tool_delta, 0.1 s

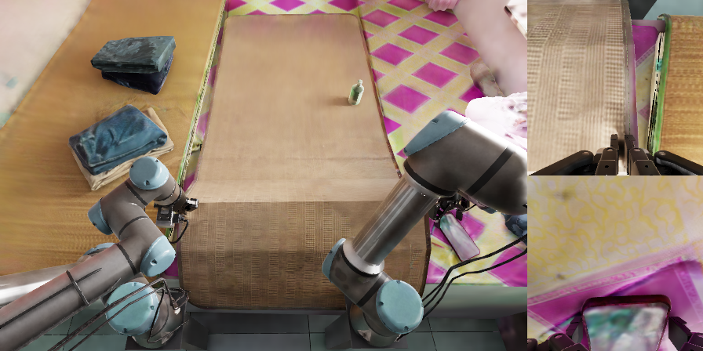R 651 1044 458, 18 83 -53, 95 0 32, 88. L -266 878 434, 0 98 18, -100 -1 2, 9. Camera 1053, -1 84 54, 100 1 0

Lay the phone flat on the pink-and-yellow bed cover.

R490500486500500501500 L500500500500500500491
